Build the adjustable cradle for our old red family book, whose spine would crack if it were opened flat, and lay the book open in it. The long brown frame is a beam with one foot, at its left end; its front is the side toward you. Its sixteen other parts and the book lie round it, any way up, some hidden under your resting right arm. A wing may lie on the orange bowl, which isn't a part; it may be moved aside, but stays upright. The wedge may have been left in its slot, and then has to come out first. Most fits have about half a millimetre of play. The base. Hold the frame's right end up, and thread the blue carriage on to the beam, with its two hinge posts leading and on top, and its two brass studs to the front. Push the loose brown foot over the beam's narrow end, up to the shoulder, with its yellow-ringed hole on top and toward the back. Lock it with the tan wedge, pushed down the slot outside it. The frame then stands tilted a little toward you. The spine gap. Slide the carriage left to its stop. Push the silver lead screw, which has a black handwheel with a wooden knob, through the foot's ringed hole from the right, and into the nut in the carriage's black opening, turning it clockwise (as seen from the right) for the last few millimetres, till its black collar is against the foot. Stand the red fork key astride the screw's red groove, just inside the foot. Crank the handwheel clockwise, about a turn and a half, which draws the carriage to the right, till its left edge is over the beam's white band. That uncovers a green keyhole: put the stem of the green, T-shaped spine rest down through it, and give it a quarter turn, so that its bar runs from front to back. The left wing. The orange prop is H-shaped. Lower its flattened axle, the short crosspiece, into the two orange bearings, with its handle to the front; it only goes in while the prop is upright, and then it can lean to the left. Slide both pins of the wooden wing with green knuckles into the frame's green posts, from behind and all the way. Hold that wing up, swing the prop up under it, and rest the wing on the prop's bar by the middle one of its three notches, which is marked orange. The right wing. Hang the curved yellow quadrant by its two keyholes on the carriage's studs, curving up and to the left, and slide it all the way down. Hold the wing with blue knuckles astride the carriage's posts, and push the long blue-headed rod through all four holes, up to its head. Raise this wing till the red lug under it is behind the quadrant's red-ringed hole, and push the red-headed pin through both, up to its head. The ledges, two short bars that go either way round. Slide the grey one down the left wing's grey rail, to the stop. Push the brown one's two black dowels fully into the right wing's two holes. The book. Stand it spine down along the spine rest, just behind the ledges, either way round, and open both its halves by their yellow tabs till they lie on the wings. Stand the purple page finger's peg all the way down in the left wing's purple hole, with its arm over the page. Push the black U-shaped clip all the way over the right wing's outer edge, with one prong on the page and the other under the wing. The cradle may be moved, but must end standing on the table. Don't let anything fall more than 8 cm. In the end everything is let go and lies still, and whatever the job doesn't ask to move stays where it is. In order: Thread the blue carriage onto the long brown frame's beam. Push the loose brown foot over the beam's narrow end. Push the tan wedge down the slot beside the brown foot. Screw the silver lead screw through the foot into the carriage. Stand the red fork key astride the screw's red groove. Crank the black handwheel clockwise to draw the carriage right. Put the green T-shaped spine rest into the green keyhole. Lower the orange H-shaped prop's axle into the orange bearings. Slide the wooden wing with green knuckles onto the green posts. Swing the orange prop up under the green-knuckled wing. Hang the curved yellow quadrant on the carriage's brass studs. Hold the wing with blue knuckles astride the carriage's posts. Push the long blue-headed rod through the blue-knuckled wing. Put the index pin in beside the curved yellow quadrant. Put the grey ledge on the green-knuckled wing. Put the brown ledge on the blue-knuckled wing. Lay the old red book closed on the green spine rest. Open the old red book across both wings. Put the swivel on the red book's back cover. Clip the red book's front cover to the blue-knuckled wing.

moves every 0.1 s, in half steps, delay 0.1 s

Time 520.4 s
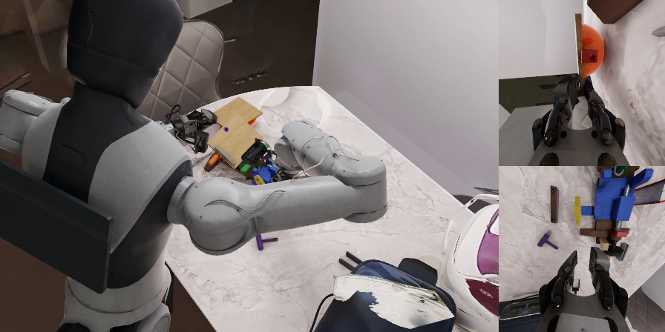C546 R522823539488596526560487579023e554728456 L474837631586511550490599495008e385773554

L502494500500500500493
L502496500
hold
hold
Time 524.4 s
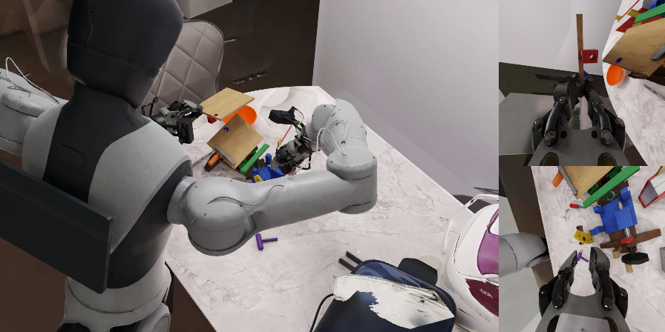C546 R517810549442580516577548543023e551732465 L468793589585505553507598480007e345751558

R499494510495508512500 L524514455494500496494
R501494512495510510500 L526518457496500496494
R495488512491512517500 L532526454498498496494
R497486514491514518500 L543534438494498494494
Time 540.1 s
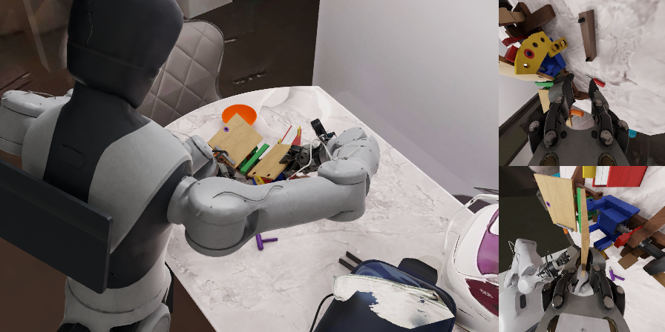C546 R521816559426555538550584477008e548744469 L487832548536587534424549458024e392768558

R500486502
R500490504
R498492504
R500492504
R500492506
R500492506
R500492504
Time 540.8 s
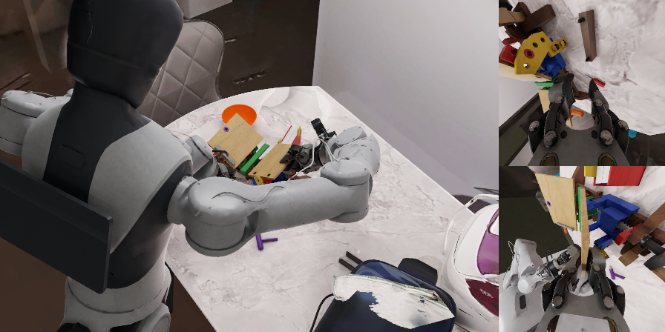C546 R521815559426555539550583477008e549743467 L487832548536587534424549458024e392768558

R498492504
R498492504
R498492504
R498492504
R498492504
R498494504
R498496502
hold
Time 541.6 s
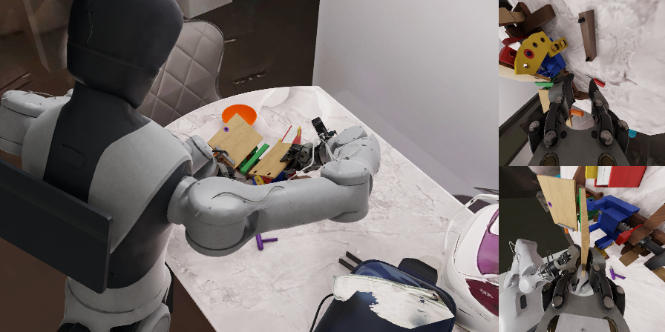C546 R521814559426555539550583477008e549743468 L487832548536587534424549458024e392768558

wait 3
R502496504498496504493
R504496506494494504493
R506502508494496504493
R504504506494496504493
R506506506494496504493
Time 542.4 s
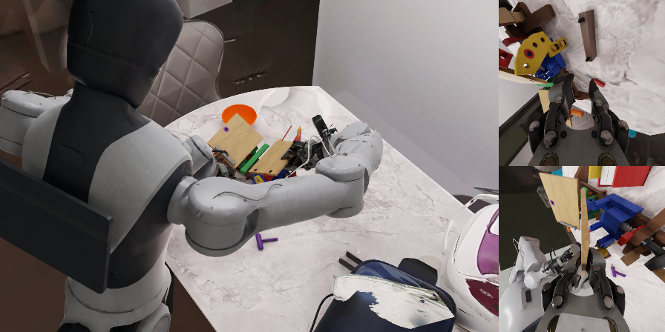C546 R522813560423554535548584477008e547744472 L487832548536587534424549458024e392768558

R506502508494496504493
R502508508
R496510506
R494512502
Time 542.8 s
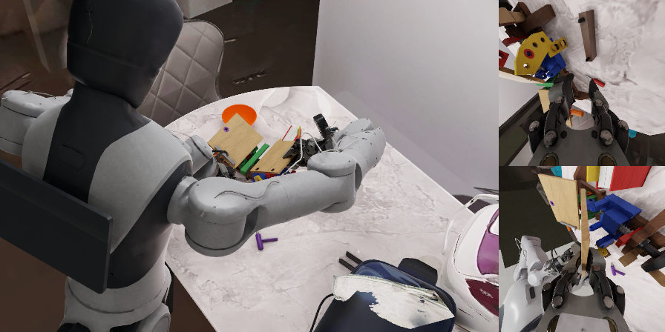C546 R523813561421553531547585475008e543746477 L487832548536587534424549458024e392768558

R496512502
R496510498
R496508496502500500493
R496508494504502498493
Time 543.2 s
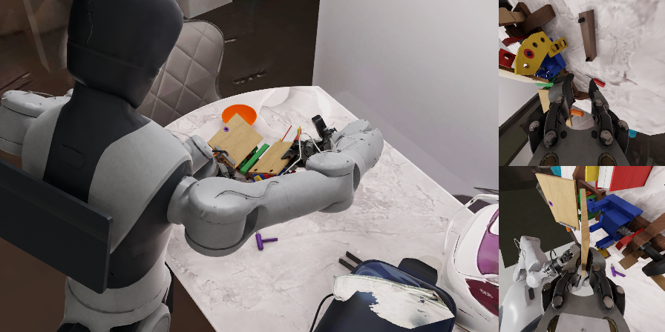C546 R522814562421553531547585476008e543747477 L487832548536587534424549458024e392768558

R498508494504504496493
R498506492504504496493
R498506494504504496493
R498508496
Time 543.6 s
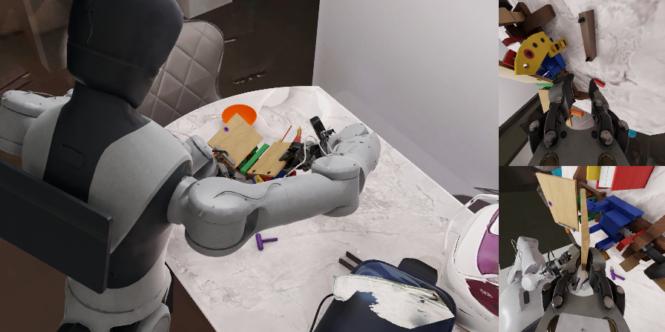C546 R521815561423553535548585478008e546746474 L487832548536587534424549458024e392768558

R500508498502504498493
R500510500
R502508498
R500508498
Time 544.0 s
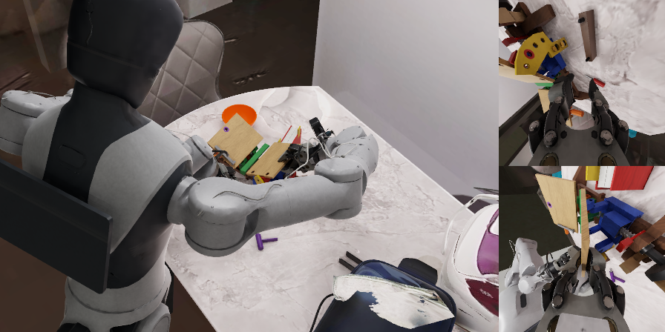C546 R520816561424553537549585479008e547745472 L487832548536587534424549458024e392768558

R500510500
R500512500
R498512502
R500510500
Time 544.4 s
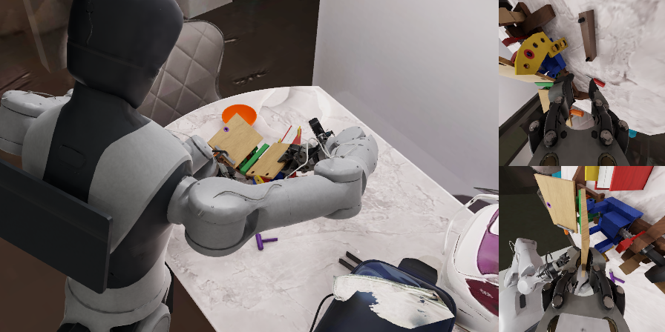C546 R520817561424553537549585479008e546746472 L487832548536587534424549458024e392768558

R500508500
R502506500
R502506500
R502506498
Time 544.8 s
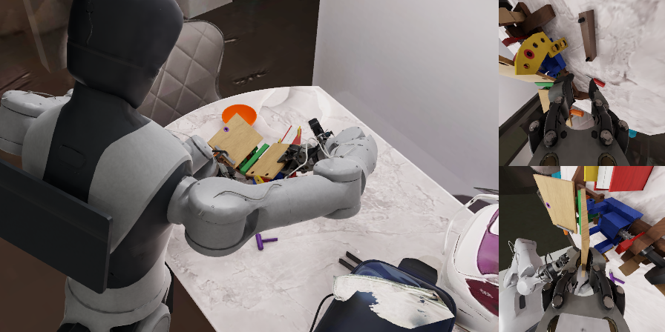C546 R520817562424554537549584479008e546746472 L487832548536587534424549458024e392768558

R502506498
R500506498
R500506498
R502506498
R502506498
R502506498
R502506498
R502506498
R502504498
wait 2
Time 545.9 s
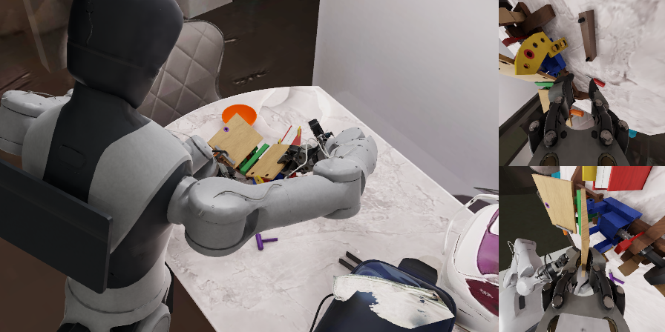C546 R520818561424554537549584478008e546746472 L487832548536587534424549458024e391768558

hold
R502502498500502498493 L472504491502514506508
R502504498 L443506483505528512508
L435508487505534516505
L442506495505534514500
L448504509507532514500
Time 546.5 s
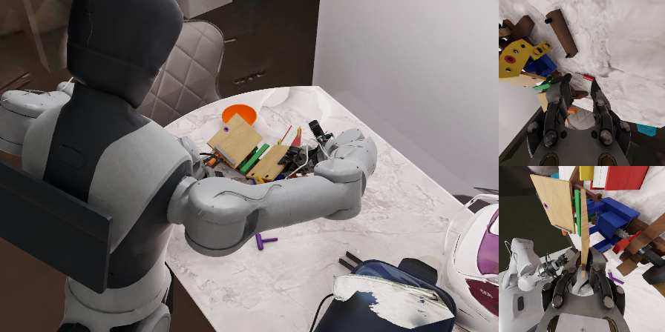C546 R520818561425554538549584478008e546746472 L476834545535589529413542475032e384764561

L449506515507532514500
L455504520505532514500e478438533
L455506524505532514500e486428533
L460502534509534514500
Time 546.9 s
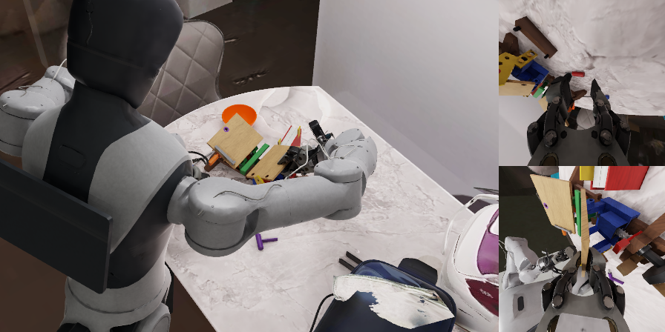C546 R520818561425554538550584478008e546746472 L466835547532592523406533498032e378755566

L458504534509534516500
L460504534507532514500
L460504536507532514500e503420520
L460506538507532516500e517410519
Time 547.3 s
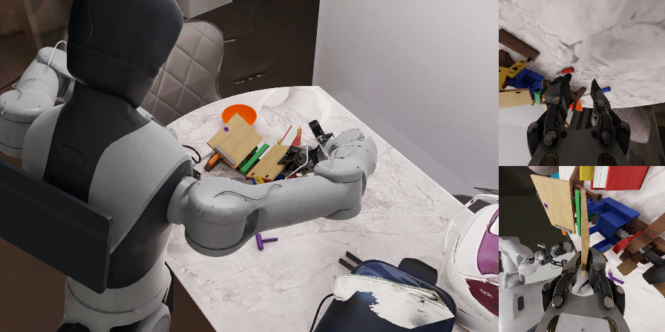C546 R520818561425554538550584478008e546746472 L458837553528594520406523523032e375743570

L462502546509534516500
L467504552509534514500
L469506554507532514500
L473506561507532516500e538428500
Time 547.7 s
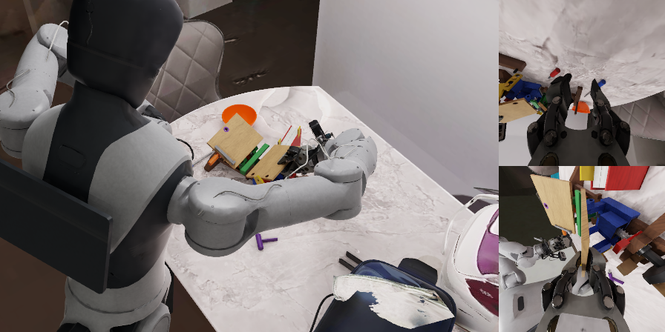C546 R520818561425554538550584478008e546746472 L450838561523596517413513547032e378728573

L479504565509532516500e544434498
L487500551509520510500
L492502538504512506500
L496506534502514506500
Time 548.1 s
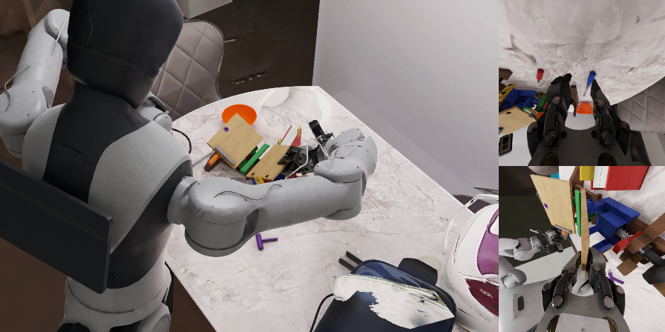C546 R520818561425554538550584478008e546746472 L447839571518597517422504563032e383719573

L496506540504514506500
L498504532504510506500
L497504522502508504500
L501508512
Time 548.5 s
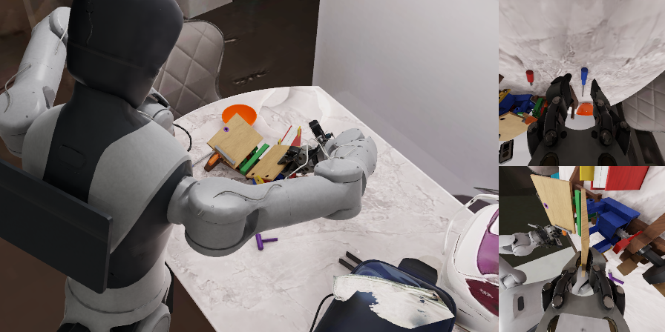C546 R520818561425554538550584478008e546746472 L446840577516597517428500569032e386717572

L500512508
L502514502
L502516502
L502514502
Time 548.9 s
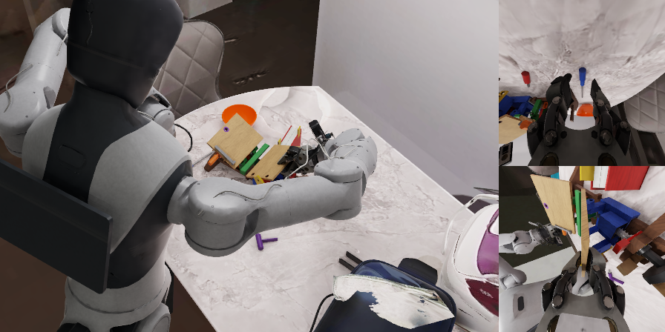C546 R520818561425554538550584478008e546746472 L446842579516597517428499570032e387718572

L502512502
L500508500
L500504500
hold
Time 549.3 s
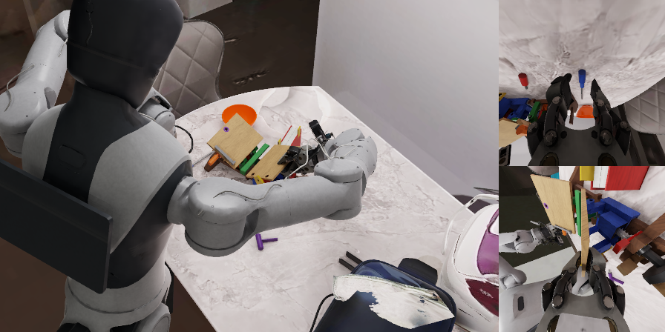C546 R520818561425554538550584478008e546746472 L447844579516597517428499570032e388719572

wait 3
L500514500500502502500
L498522500
L496520500
L500516502
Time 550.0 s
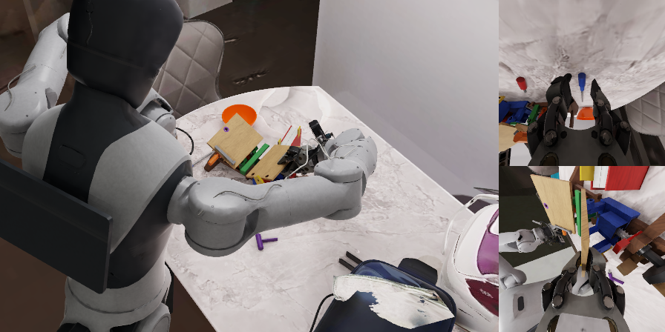C546 R520818561425554538550584478008e546746472 L446847579515597517429499571032e389721572

L502514502
L502514500
L502512502
L504512502
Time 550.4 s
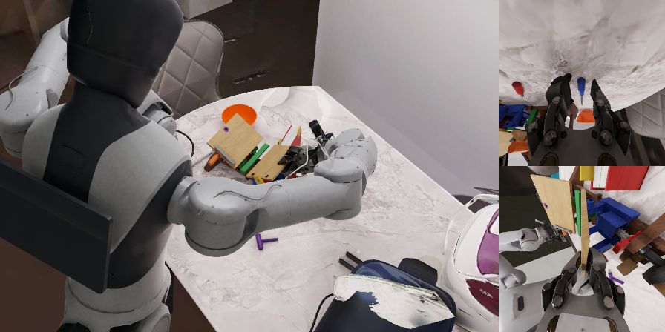C546 R520818561425554538550584478008e546746472 L447850580515597517429499570032e390723572

L504512502
L502508500
hold
hold
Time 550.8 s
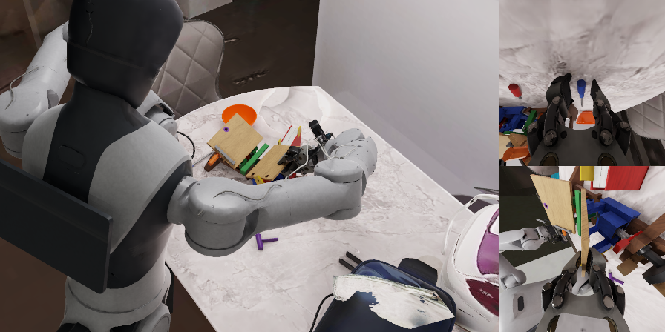C546 R520818561425554538550584478008e546746472 L447851580515597517429499570032e391724572

hold
L500502498500502500468
L500502498500502500468
L498502500500500500481
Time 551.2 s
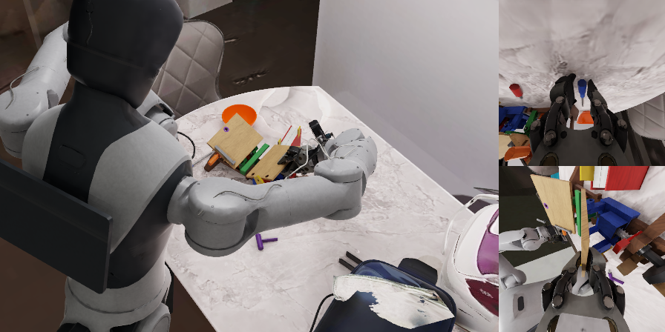C546 R520818561425554538550584478008e546746472 L447851580515597517430499571017e391724572

L498502500500500500487
L498502500500500500487
L498502500500500500487
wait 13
L494478500
L490454501
L468456502498502492490
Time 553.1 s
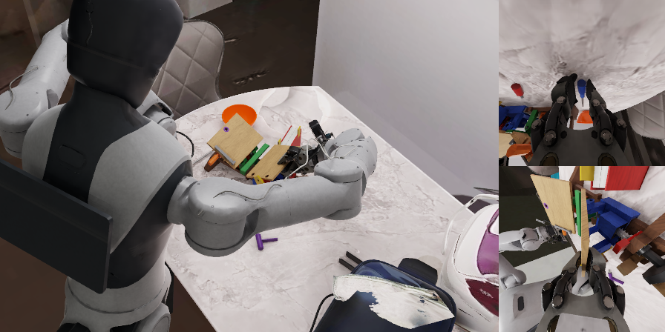C546 R520818561425554538550584478008e546746472 L446849580515597516430499571014e389723572

L444472499495502484490
L430484498493500484490
L468486468491500480490
L501490442491500476490
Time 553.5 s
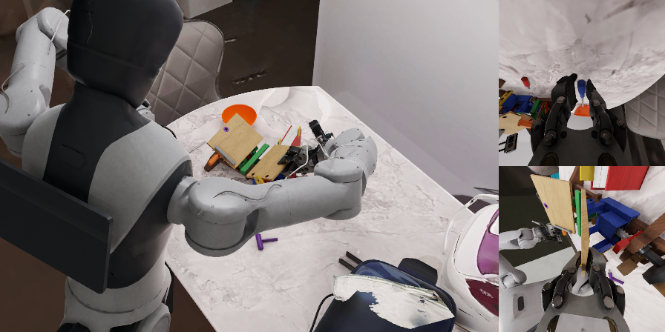C546 R520818561425554538550584478008e546746472 L437844579526596512431509572014e376717572

L511494433491500480490
L517498437491498484490
L531496434491498482490
L538492430489498483490
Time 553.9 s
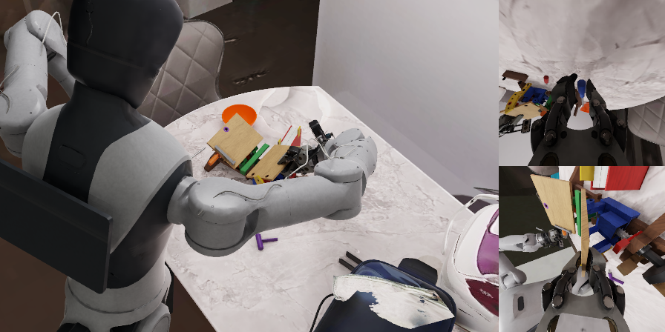C546 R520818561425554538550584478008e546746472 L440843567539592508433523571014e369720572

L522494455493500490490
L528494458495498490490
L539492448493496488490
L544492432491498486490
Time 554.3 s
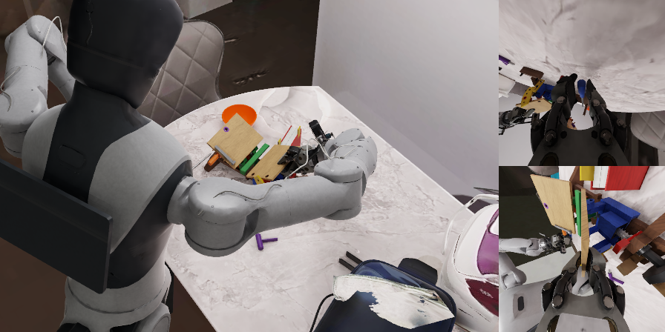C546 R520818561425554538550584478008e546746472 L446842557547588505434532568014e369723572

L530494458496500492490
L532498460496500494490
L548496455496498492490e518536501
L555496441493498490490e522544499
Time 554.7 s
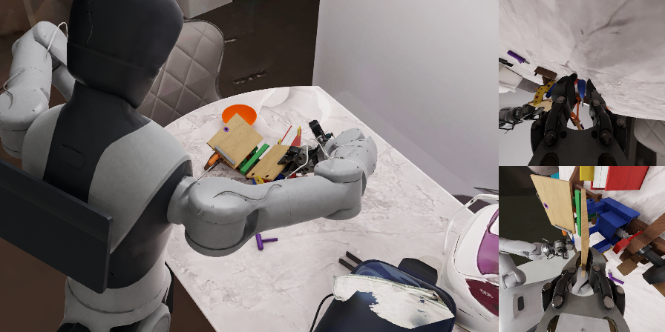C546 R520818561425554538550584478008e546746472 L453841548552585502435538566014e372728572

L536496460496498492490
L536498462496498494490
L548500457496496494490
L557500449496498494490
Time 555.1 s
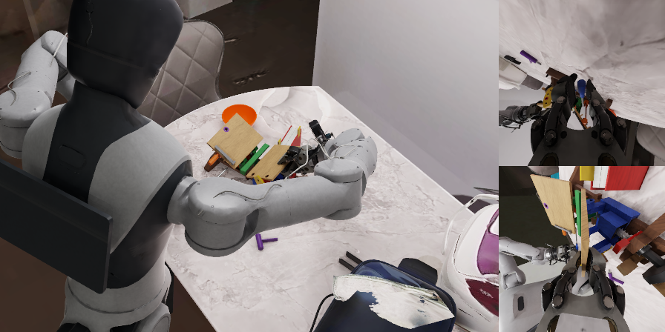C546 R520818561425554538550584478008e546746472 L461841540556583501436543564014e376735572

L536498468
L535498474498500496490
L539500476
L539500472498498496490
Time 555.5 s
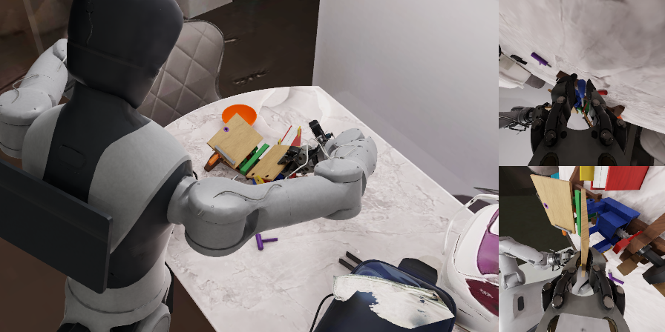C546 R520818561425554538550584478008e546746472 L469842533558581500436545562014e383740571

L533498478
L523500483
L519498487500500496490
L518496497
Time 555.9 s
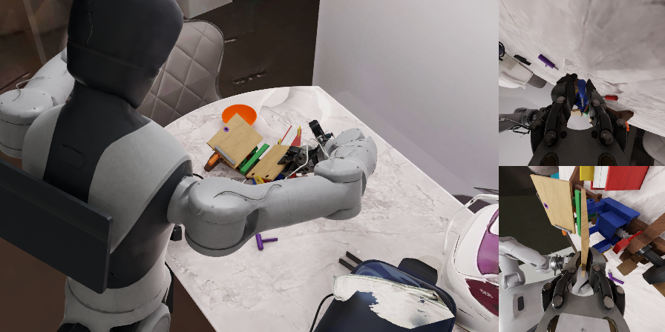C546 R520818561425554538550584478008e546746472 L474842529560580500436547561014e387744570

L516496505
L516494507
L516494507
L517492509
